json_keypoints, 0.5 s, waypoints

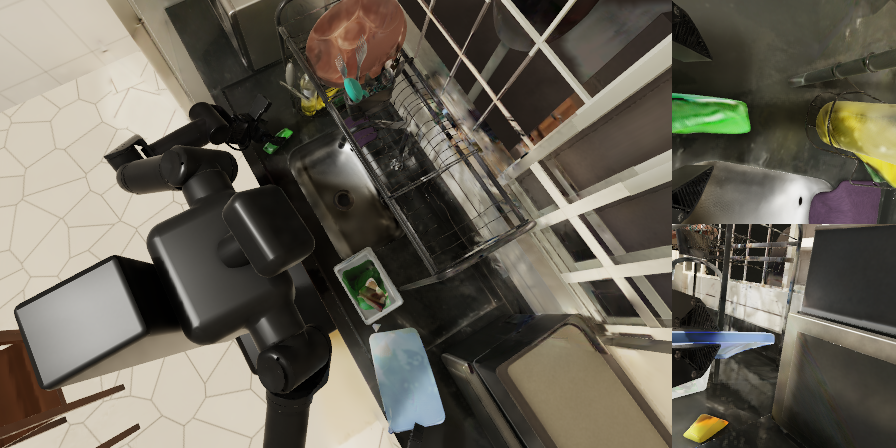R 156 -577 251, 78 59 -22, -5 -29 -96, 11. L 241 511 81, 52 16 -84, 30 -95 0, 91. Camera 118 -183 1310, 12 21 -97, 87 -49 0
{"right": {"points": [62.8, -647.2, 277.2, 157.0, -572.2, 265.5, 155.3, -581.0, 236.2]}, "left": {"points": [178.1, 491.3, 181.2, 257.3, 458.0, 80.7, 224.3, 563.9, 80.8]}}

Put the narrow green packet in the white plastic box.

{"right": {"points": [62.8, -647.0, 277.3, 156.8, -573.6, 260.6, 155.7, -579.3, 241.5]}, "left": {"points": [176.2, 492.8, 169.0, 254.4, 457.5, 68.5, 224.1, 563.7, 68.3]}}
